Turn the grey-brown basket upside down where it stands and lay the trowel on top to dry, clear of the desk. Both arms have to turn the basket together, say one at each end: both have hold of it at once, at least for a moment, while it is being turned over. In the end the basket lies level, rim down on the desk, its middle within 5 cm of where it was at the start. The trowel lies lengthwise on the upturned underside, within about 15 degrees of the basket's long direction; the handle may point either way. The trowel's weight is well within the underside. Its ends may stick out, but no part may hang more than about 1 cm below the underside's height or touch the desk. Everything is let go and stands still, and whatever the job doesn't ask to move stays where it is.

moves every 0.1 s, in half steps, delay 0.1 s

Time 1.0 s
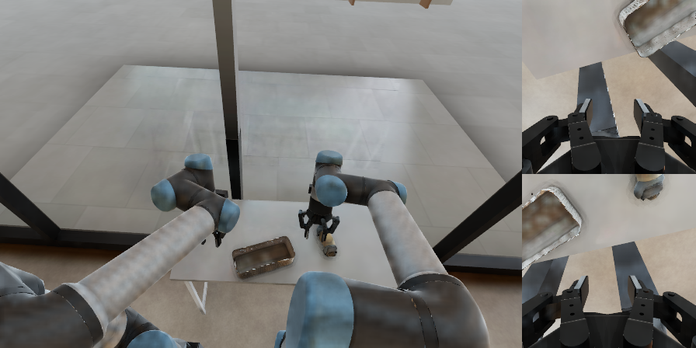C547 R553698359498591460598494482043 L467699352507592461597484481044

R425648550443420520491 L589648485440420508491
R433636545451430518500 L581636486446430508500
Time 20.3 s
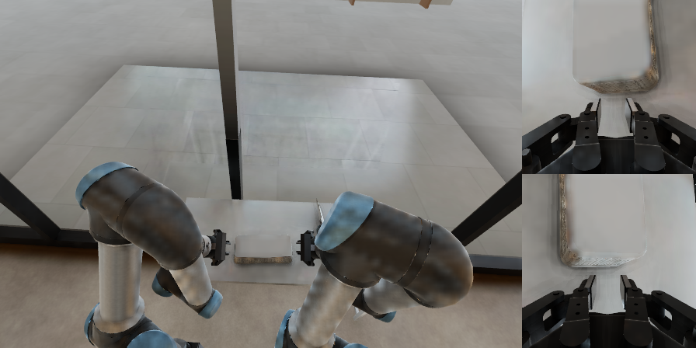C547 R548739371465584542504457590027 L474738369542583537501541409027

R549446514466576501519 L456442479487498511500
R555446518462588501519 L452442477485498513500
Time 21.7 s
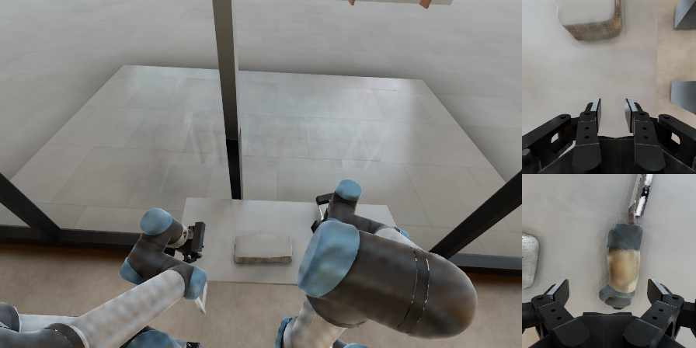C547 R575725381499600505597500525085 L451722357524596516499517401027

R520498505492518501500 L481492491
R512498501496510500500 L492494497
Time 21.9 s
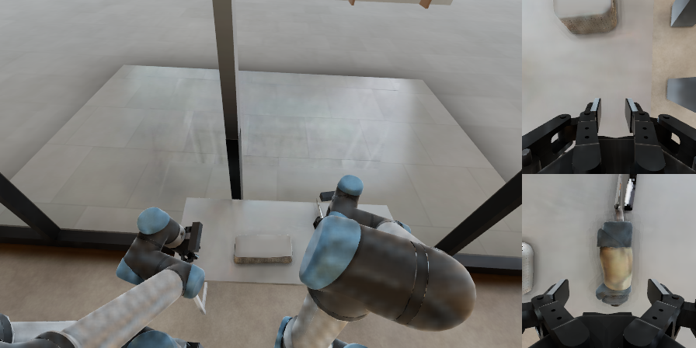C547 R577724382499600501599501517085 L448721356523596515500515401027

R508500499 L496496498
R506500500
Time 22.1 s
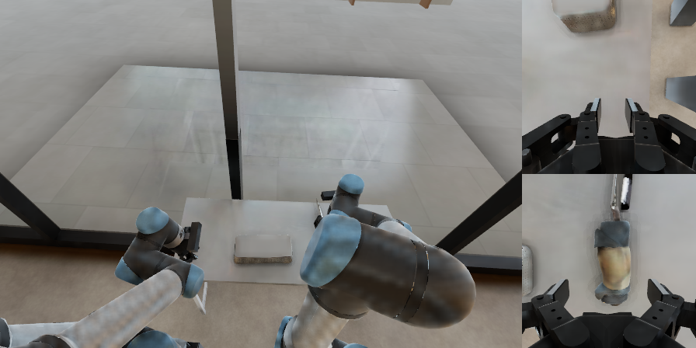C547 R578724382499600500599501514085 L448721355522596514500515401027

R504500498
hold
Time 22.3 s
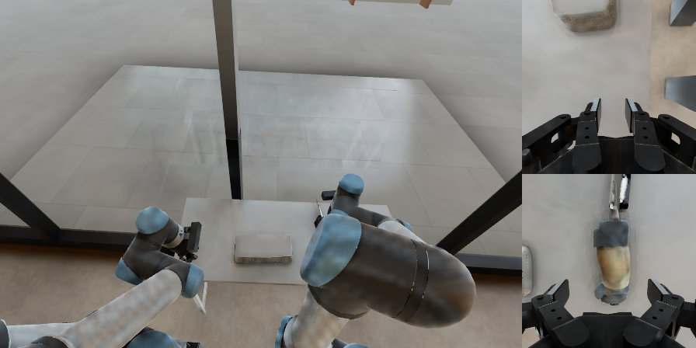C547 R578724382499600500599501513085 L448721355522596514500515401027

hold
hold
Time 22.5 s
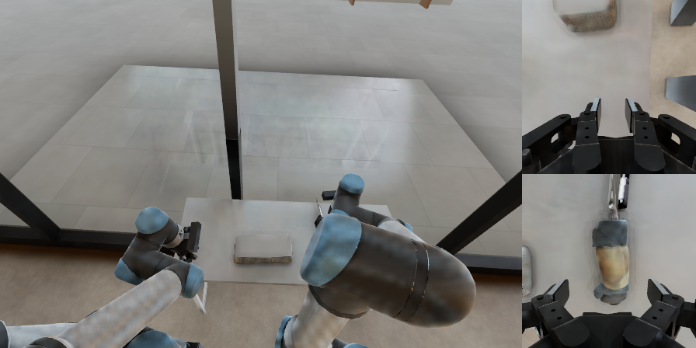C547 R578724382499600500599501513085 L448721355522596515500515401027

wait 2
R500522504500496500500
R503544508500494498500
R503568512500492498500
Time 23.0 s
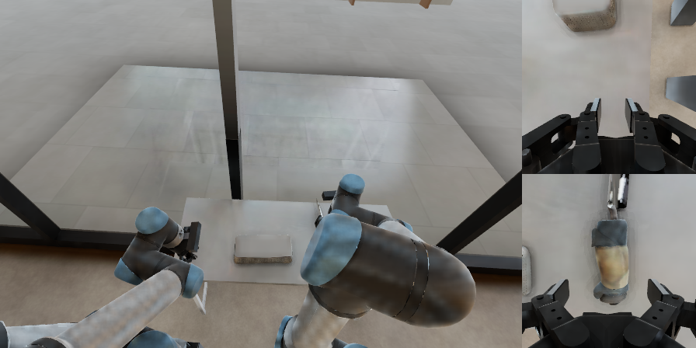C547 R579725382499600500599501513085 L448721355522596515500515401027

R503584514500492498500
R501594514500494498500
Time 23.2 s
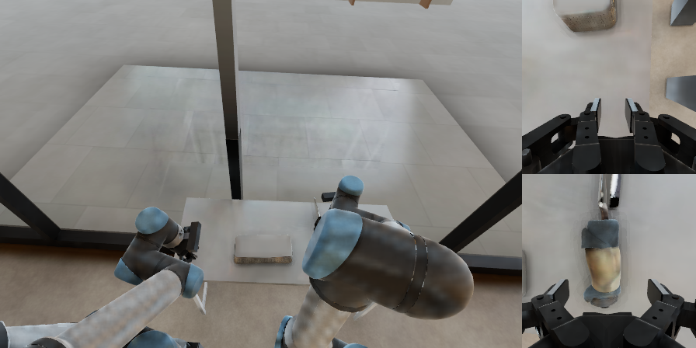C547 R579728382499600500599501515085 L448721355522596515500515401027

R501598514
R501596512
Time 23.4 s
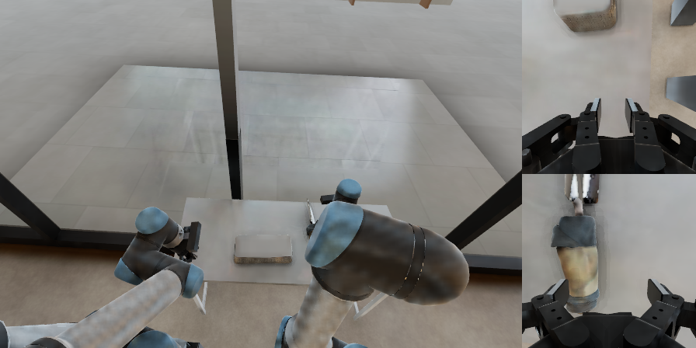C547 R579734383500600500599500516085 L448721355522596515500515401027

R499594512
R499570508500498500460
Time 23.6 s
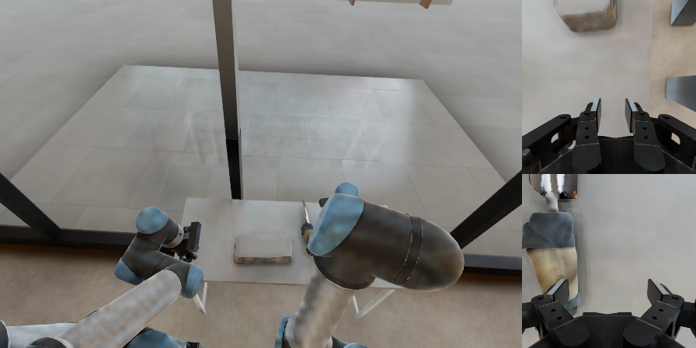C547 R580739384500600500599500516085 L448721355522596515500515401027

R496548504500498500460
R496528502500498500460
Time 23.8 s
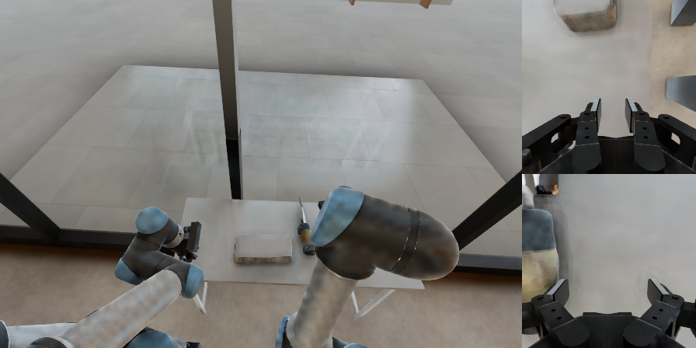C547 R580744385500600500599500516084 L448721355522596515500515401027

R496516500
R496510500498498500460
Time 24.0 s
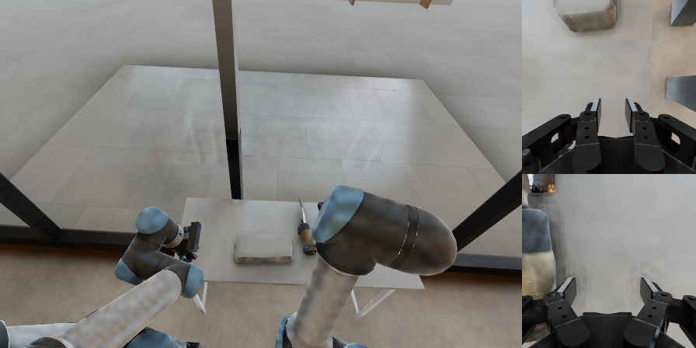C547 R580746385500600500599500517062 L448721355522596515500515401027

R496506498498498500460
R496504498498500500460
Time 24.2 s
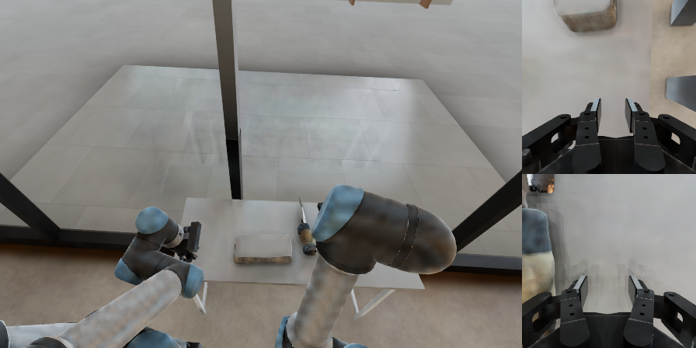C547 R580747385500600500599500517045 L448721355522596515500515401027

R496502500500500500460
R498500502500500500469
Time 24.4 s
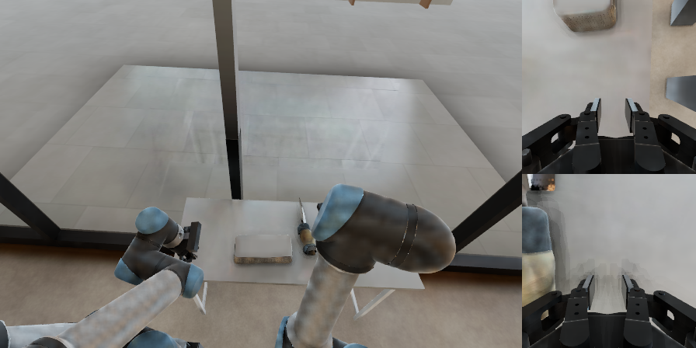C547 R580747385500600500599500517016 L448721355522596515500515401027

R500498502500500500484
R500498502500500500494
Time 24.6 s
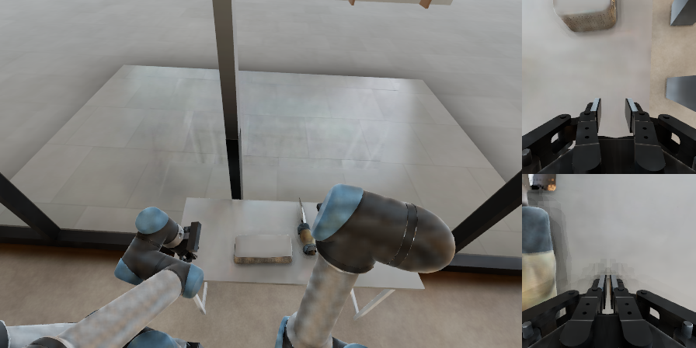C547 R579747385500600500598500517005 L448721355522596515500515401027

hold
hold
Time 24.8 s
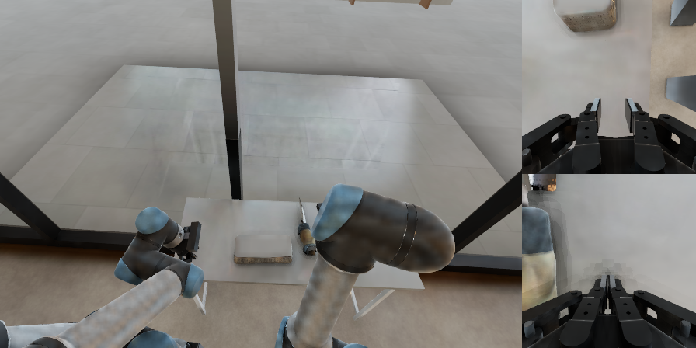C547 R579747385500600500598500517001 L448721355522596515500515401027

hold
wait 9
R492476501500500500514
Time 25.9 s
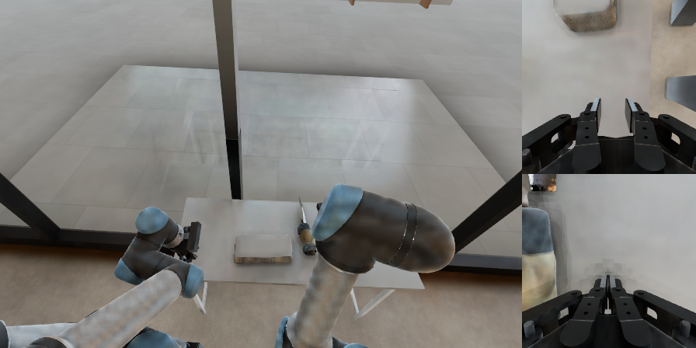C547 R579747385500600499598500517001 L448721355522596515500515401027

R480452501500500500507
R466430501500500500534
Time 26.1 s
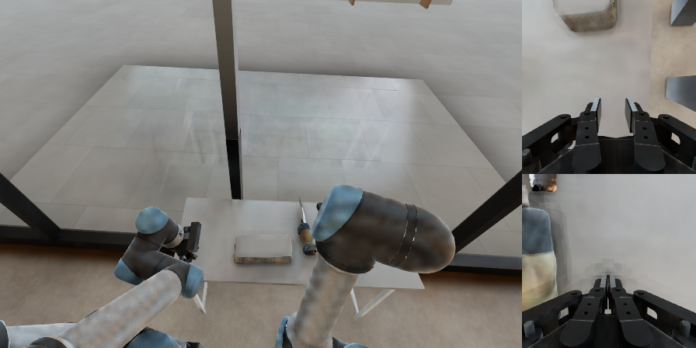C547 R579746385500600499599500517001 L448721355522596515500515401027

R456414501500500500534
R444412502500500500540
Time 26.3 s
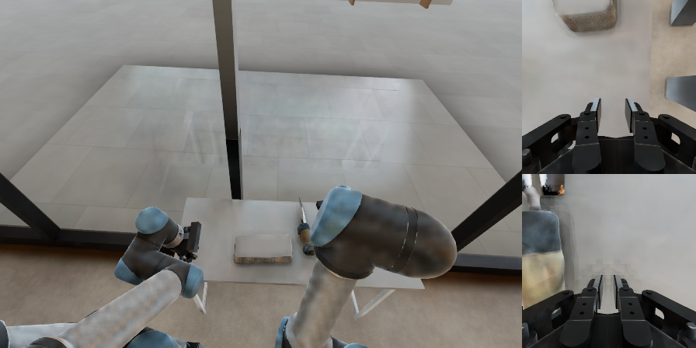C547 R577741385500600499599500517009 L448721355522596515500515401027

R434414501500500500540
R424424502500498500540
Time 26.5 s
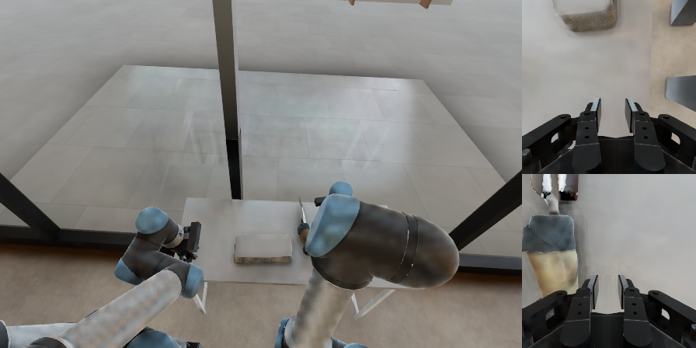C547 R575737385500600499599500517029 L448721355522596515500515401027

R418432500500498500540
R414444500502498500531
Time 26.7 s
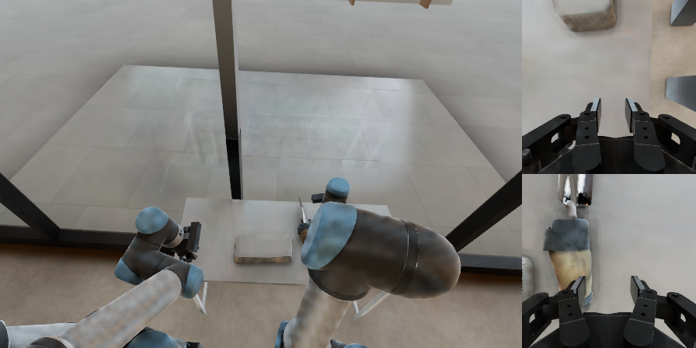C547 R570732385500600499599500517049 L448721355522596515500515401027

R414454500502498500531
R434468501500500500517
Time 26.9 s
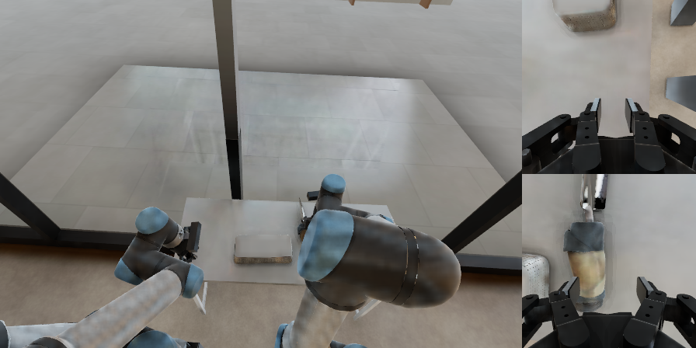C547 R565729385500600500598500518069 L448721355522596515500515401027

R456480501500500500505
R474490500
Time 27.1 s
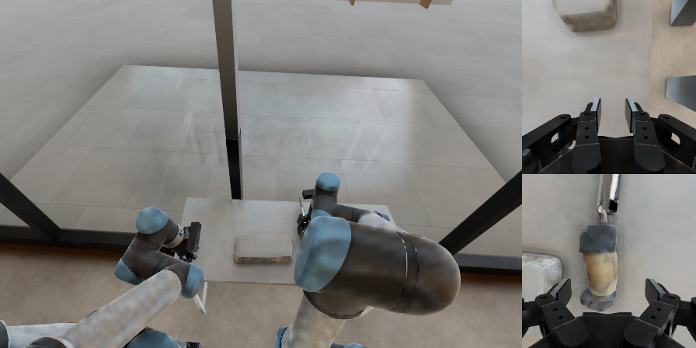C547 R561727385500600500598500518080 L448721355522596515500515401027

R486494501
R492498501
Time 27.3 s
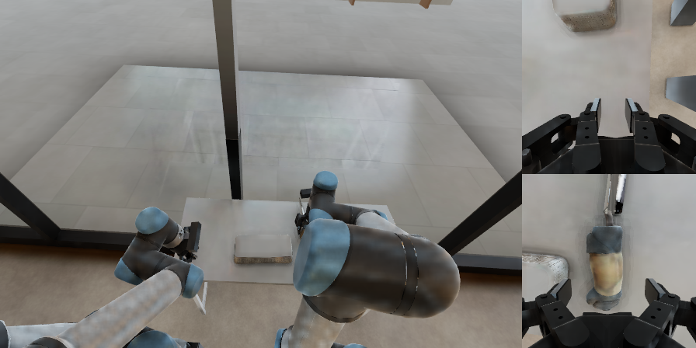C547 R559726385500600500598500517079 L448721355522596515500515401027

R496498500
hold
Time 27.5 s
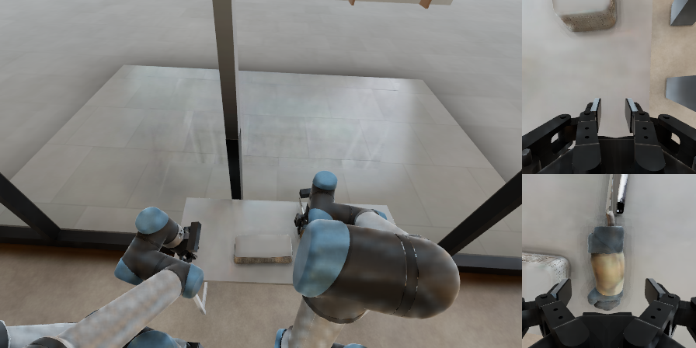C547 R559726385500600500598500517079 L448721355522596515500515401027

hold
hold
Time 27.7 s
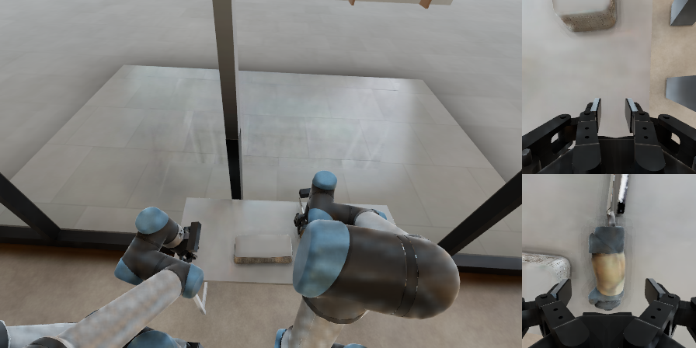C547 R558726385500600500598500518079 L448721355522596515500515401027

hold
R500522502
R500544502
R500566502
R500584500
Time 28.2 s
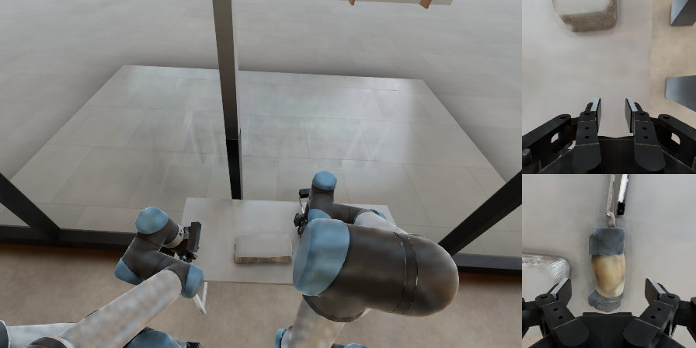C547 R558727386500600500598500518079 L448721355522596515500515401027

R500594500
R500598498
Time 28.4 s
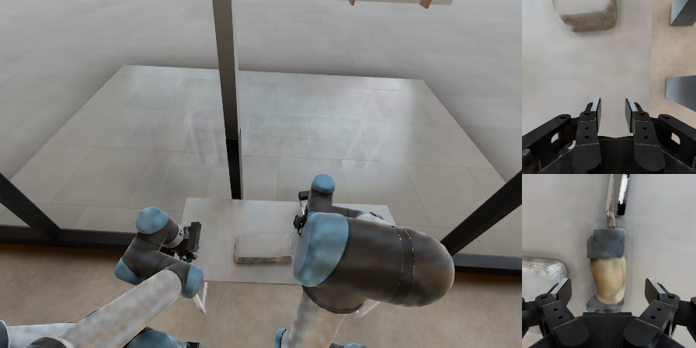C547 R558733386500600500598500518079 L448721355522596515500515401027

R498596498
R498592498
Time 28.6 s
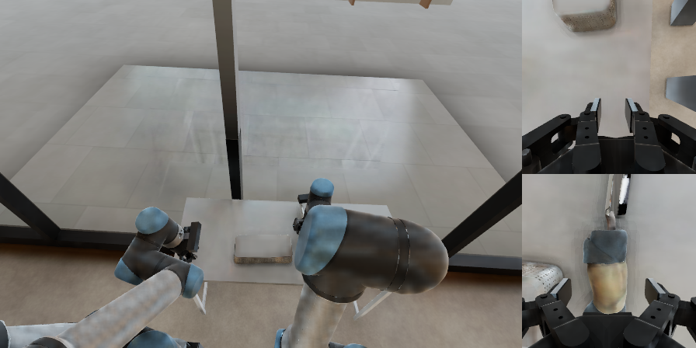C547 R559737386500600500598500518079 L448721355522596515500515401027

R498570496500500502460
R498550496500500502460
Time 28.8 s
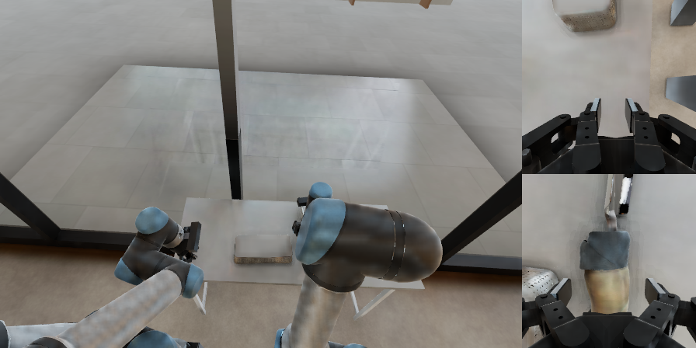C547 R558742387500600500598500518079 L448721355522596515500515401027

R500532494500500502460
R500520494
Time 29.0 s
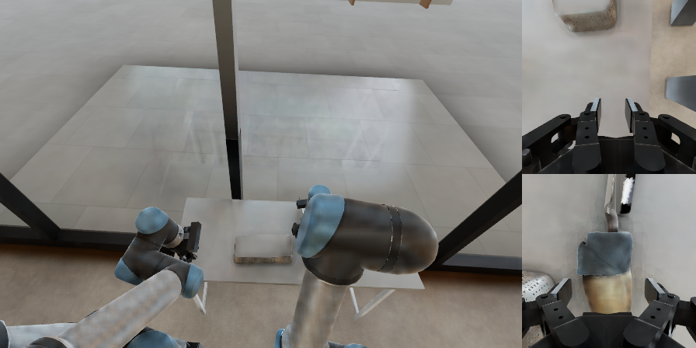C547 R558745387500600501598500518072 L448721355522596515500515401027

R502512494498500500460
R502510496498500500460
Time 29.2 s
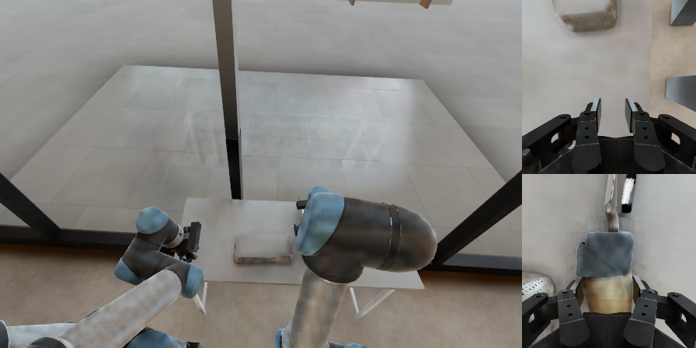C547 R558746387500600501598500518049 L448721355522596515500515401027

R501504492498500500460
R501504492498500500460
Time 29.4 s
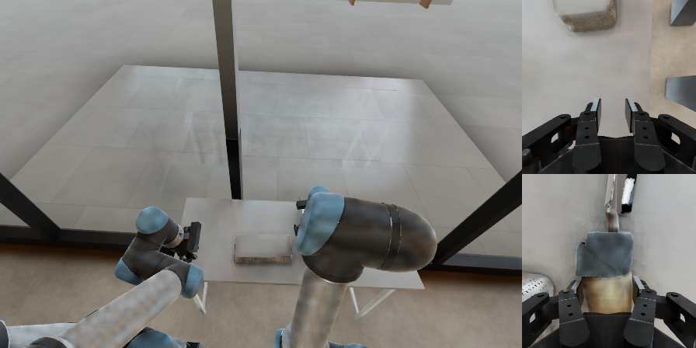C547 R558746387500600501598500518048 L448721355522596515500515401027

R501504492498500500460
R501504492
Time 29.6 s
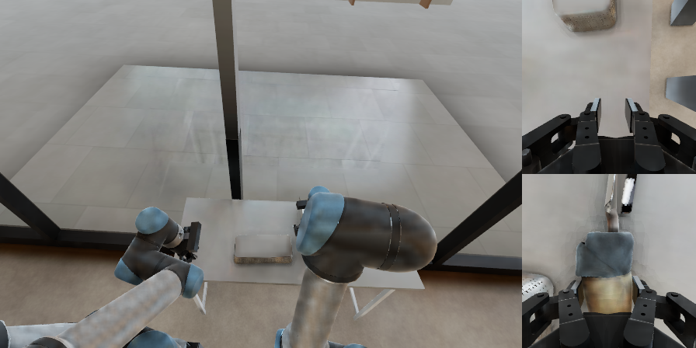C547 R558746387500600501598500518048 L448721355522596515500515401027

R502504494
R502504494
R502504494
R502504494
R502504494
R502504494
R502504494
R502504494
R502504494
R502504494
R502504494
R502474494
R502446494
R497408492498496500490
R493376492498490500490
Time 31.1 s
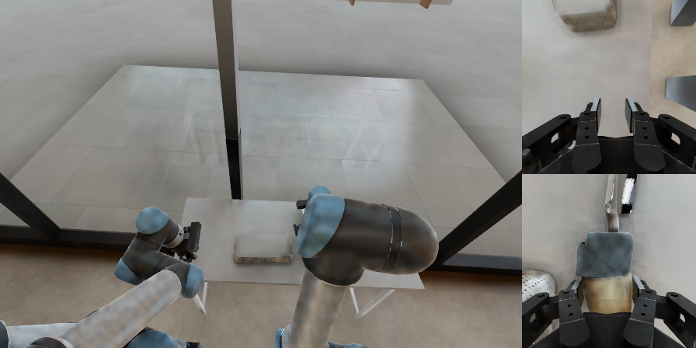C547 R558744386500600500598500518048 L448721355522596515500515401027

R481364489500478500490
R469362486500466500490
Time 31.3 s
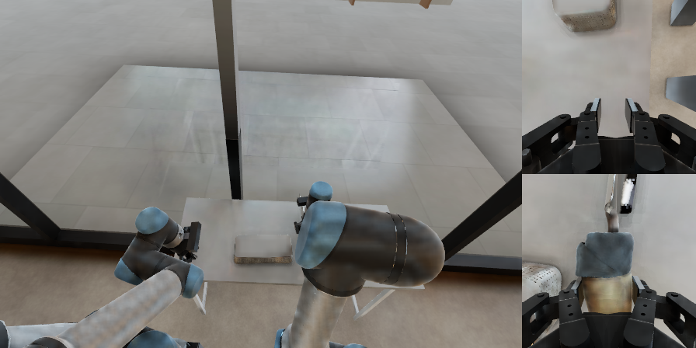C547 R558737386500600500598500520048 L448721355522596515500515401027

R450386480500446500490
R434410475500430500490
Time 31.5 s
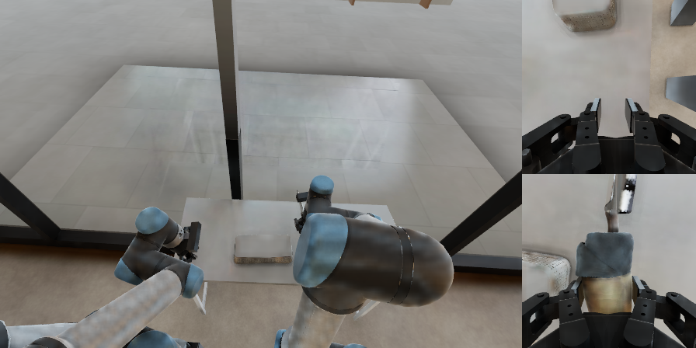C547 R556727385500600500596500528048 L448721355522596515500515401027

R417438468500412500490
R405460463502398500490
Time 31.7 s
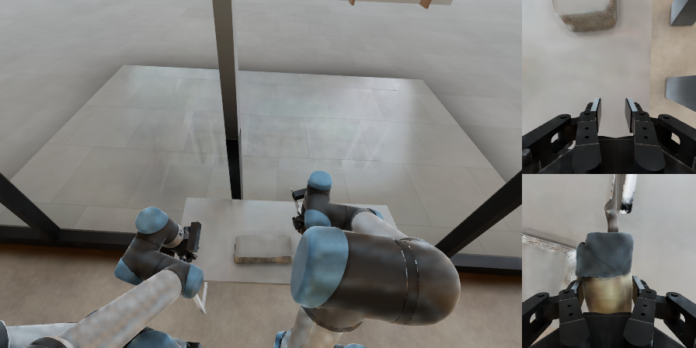C547 R553723383500600500592500538048 L448721355522596515500515401027

R395476458502386500490
R386484454502378500490
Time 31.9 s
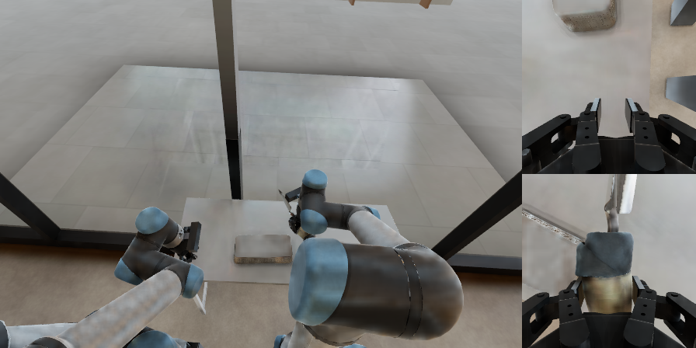C547 R547721381500600500583500556048 L448721355522596515500515401027

R384496452500376500490
R382504451500376500490
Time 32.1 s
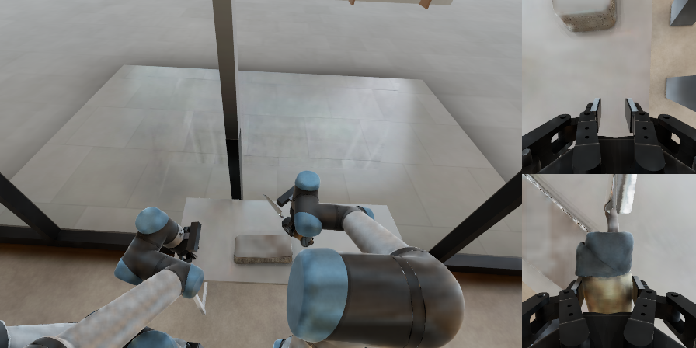C547 R541720379500600500566500575048 L448721355522596515500515401027

R388510454500382500490
R394514456500388500490
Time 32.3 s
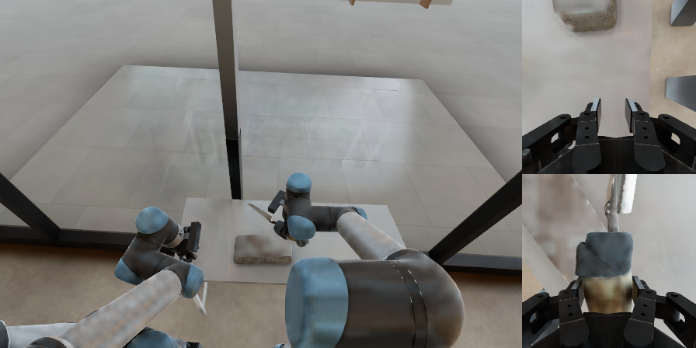C547 R534720376500600500545500589048 L448721355522596515500515401027

R411514462500404500490
R423516468500418500490
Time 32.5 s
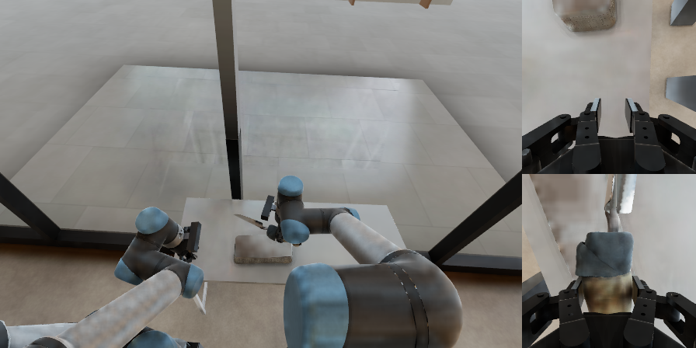C547 R527720374500600500523500597048 L448721355522596515500515401027

R446514476500444500490
R467510484500464500490
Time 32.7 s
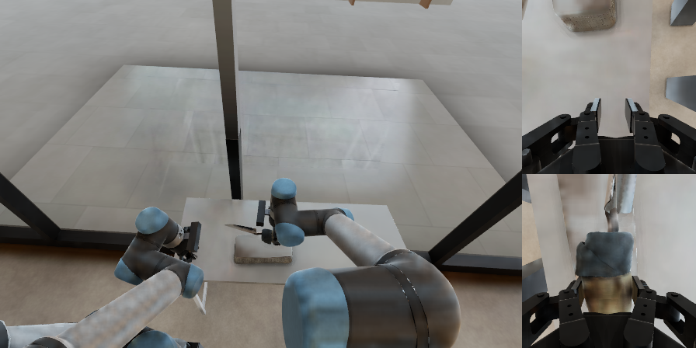C547 R522721371500600500501500600048 L448721355522596515500515401027

R481508489500480500490
R491506493500490500490
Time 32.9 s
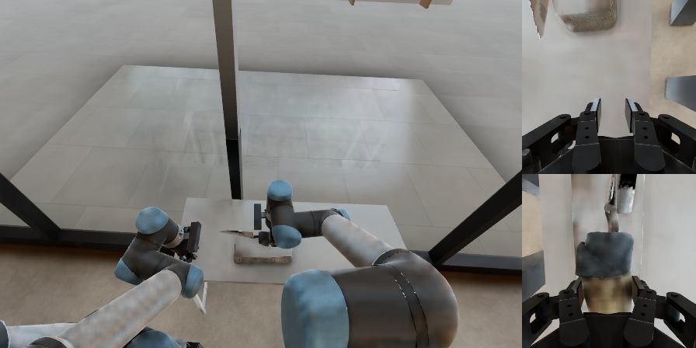C547 R520722371500600500496500600048 L448721355522596515500515401027

R496504496
R498504496
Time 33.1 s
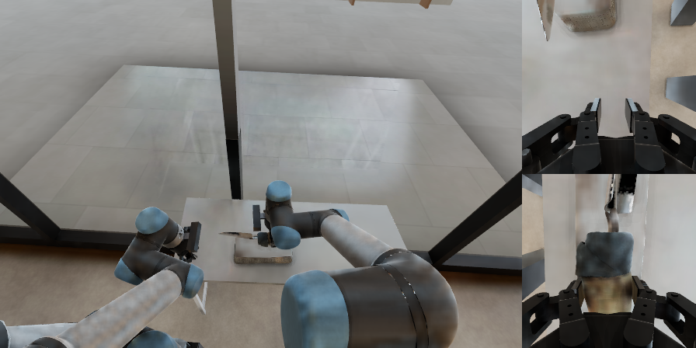C547 R520722370500600501493499600048 L448721355522596515500515401027

hold
hold
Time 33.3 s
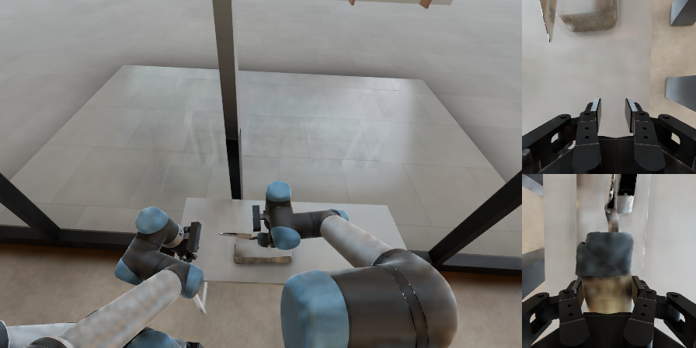C547 R519722370500600501492499600048 L448721355522596515500515401027

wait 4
R500518502
R502538502
R502548502
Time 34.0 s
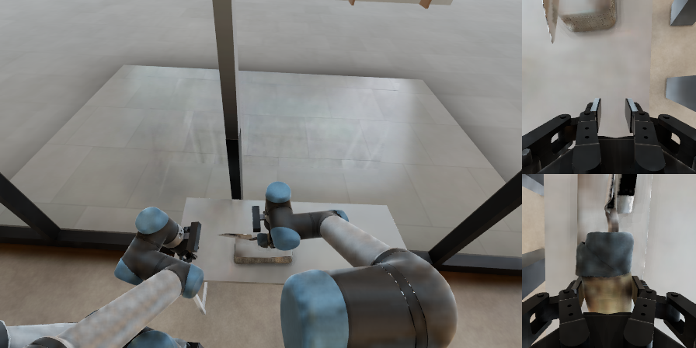C547 R519723370500600500492500600048 L448721355522596515500515401027

R502554502
R502544502
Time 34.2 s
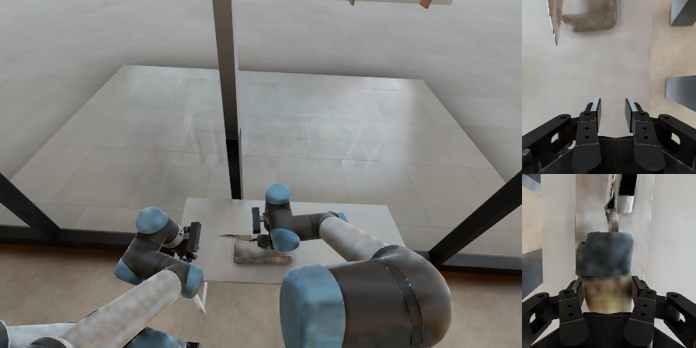C547 R519726370500600500492500600048 L448721355522596515500515401027

R502534502
R502522502
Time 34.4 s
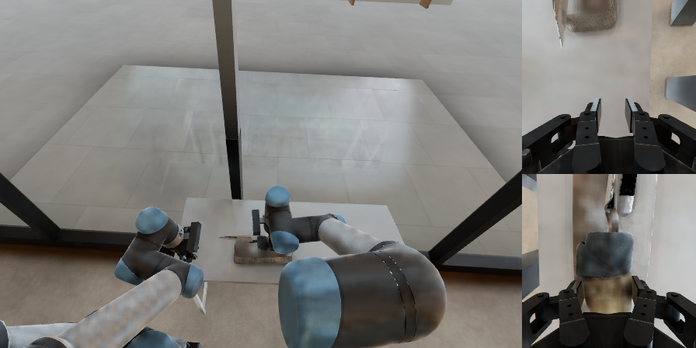C547 R519729370500600500492500600048 L448721355522596515500515401027

R502514502
R502506502
